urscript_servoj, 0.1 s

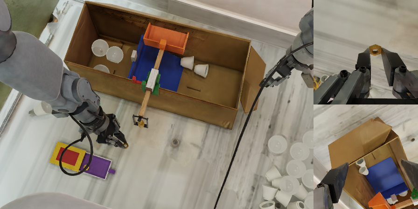R joints 51 69 -127 77 -91 25 38, 538 -185 330, -2 19 -98, -91 41 10, 75. L joints -24 -60 133 -90 105 11 -14, 291 147 110, -14 -48 -87, 97 13 -23, 16. Camera 110 -14 1211, 29 9 -95, 30 -95 0
servoj([0.8966, 1.2013, -2.2090, 1.3432, -1.5815, 0.4285, 0.6645]) # right
rq_move(66) # right
servoj([-0.4140, -1.0504, 2.3287, -1.5645, 1.8390, 0.1940, -0.2459]) # left
rq_move(214) # left

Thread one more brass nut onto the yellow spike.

rq_move(65) # right
servoj([-0.4896, -1.0124, 2.2811, -1.7498, 1.6685, 0.0629, -0.0602]) # left
rq_move(249) # left
